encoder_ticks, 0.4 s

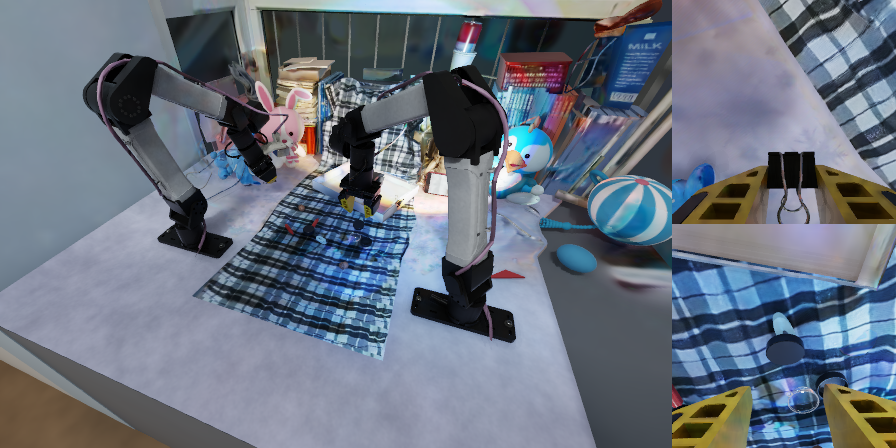R joints 55 107 79 -62 0 64, 194 -61 62, -1 0 -100, -16 -99 0, 43. L joints -12 78 45 -37 9 24, 272 257 61, 29 -22 -93, -61 -79 0, 26. Camera -417 -215 532, 73 26 -63, 33 -94 -1
2676,3262,2946,1339,2046,2777,43,1916,2939,2557,1629,2150,2321,26

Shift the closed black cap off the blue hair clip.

2671,3299,2881,1437,2047,2795,43,1916,2993,2485,1751,2150,2322,15
